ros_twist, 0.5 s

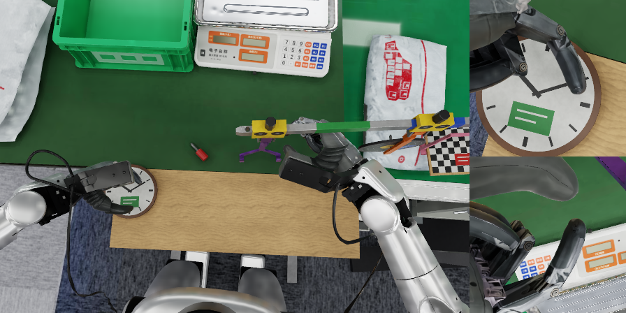R 396 -106 205, 1 76 -65, 100 3 5, 18, tips 65 141 101, 66 139 130, 26 100 80, 22 99 84, 8 124 87. L 279 210 74, -32 -68 -66, -91 2 42, 57, tips 45 -120 129, 25 -153 151, -11 -109 87, -17 -112 85, -26 -133 88. Camera 209 -22 908, 20 2 -98, 9 -100 0

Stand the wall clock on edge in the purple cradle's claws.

right_twist: {linear: {x: 0.000, y: 0.000, z: 0.000}, angular: {x: 0.00, y: 0.00, z: 0.00}}
right_gripper: {position: 0.022}
right_thumb: {thumb_x: 0.000, thumb_y: 0.000, thumb_z: 0.000}
right_index: {index_x: 0.000, index_y: 0.000, index_z: 0.000}
right_middle: {middle_x: 0.000, middle_y: 0.000, middle_z: 0.000}
right_ring: {ring_x: 0.000, ring_y: 0.000, ring_z: 0.000}
right_little: {little_x: 0.000, little_y: 0.000, little_z: 0.000}
left_twist: {linear: {x: -0.002, y: 0.041, z: -0.001}, angular: {x: -0.30, y: 0.36, z: 0.52}}
left_gripper: {position: 0.052}
left_thumb: {thumb_x: -0.001, thumb_y: -0.003, thumb_z: -0.003}
left_index: {index_x: 0.000, index_y: 0.002, index_z: 0.000}
left_middle: {middle_x: 0.000, middle_y: 0.000, middle_z: 0.000}
left_ring: {ring_x: 0.000, ring_y: 0.000, ring_z: 0.000}
left_little: {little_x: 0.000, little_y: 0.000, little_z: 0.000}
